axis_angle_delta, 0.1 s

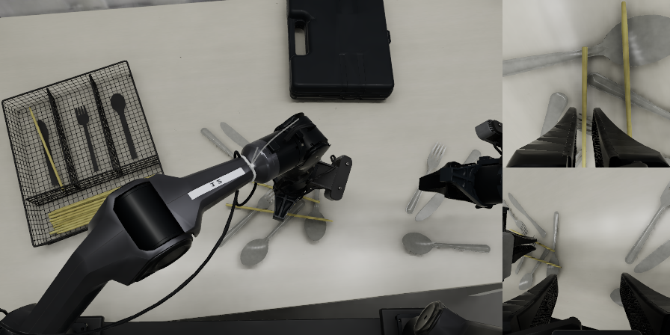R 234 -331 145, 24 49 -84, -5 -85 -52, 59. L 272 -96 35, 1 -2 -100, -93 37 -2, 15. Camera -2 0 849, 37 -3 -93, -3 -100 2

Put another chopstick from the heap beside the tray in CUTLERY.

right position: 0.0 0.0 0.0; rotation: 0.43 -0.53 -0.73 0.1; gripper: 6.0
left position: 0.1 0.0 -1.7; rotation: 0.57 0.15 0.81 1.0; gripper: 1.5
